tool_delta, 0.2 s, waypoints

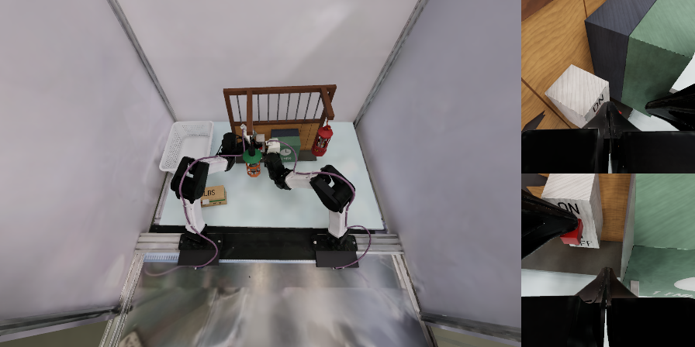R 26 837 602, -13 26 96, 99 1 13, 0. L -20 806 643, 83 15 54, 55 2 -84, 0. Camera 961, -2 86 50, 100 2 0

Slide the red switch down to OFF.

R499500499499500500500 L478501499501499498500
